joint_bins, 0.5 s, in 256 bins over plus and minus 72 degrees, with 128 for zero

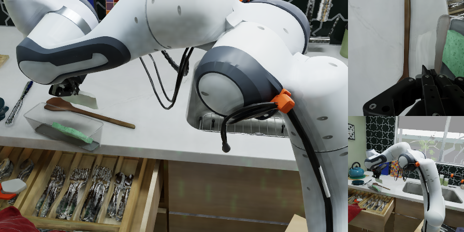R joints 14 21 -16 -90 -16 115 -6, 691 -63 385, 8 -35 -93, -17 92 -36, 3. Camera -19 553 1002, 44 -66 -61, -83 -56 0

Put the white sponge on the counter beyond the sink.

116 122 118 105 109 171 105 0
